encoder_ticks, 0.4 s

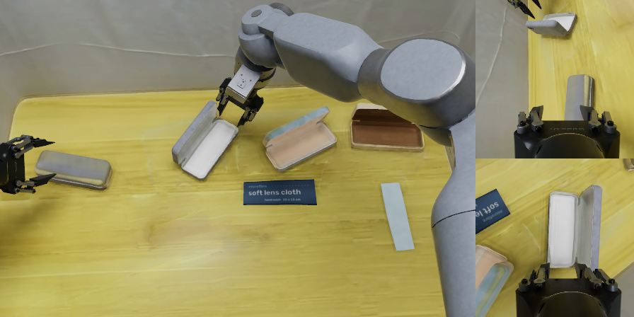R joints 22 70 -99 46 18 22 -46, 664 -194 67, 14 21 -97, 74 63 24, 42. L joints 8 -42 42 -65 3 -22 41, 664 181 124, 39 -59 -71, -70 30 -64, 64. Camera 90 0 1012, 44 -16 -88, -35 -94 0
2293,2841,926,2575,2256,2300,1522,42,2141,1566,2526,1307,2087,1798,2517,64

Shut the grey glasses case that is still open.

2333,2806,947,2603,2257,2312,1481,0,2141,1566,2526,1307,2087,1798,2517,64
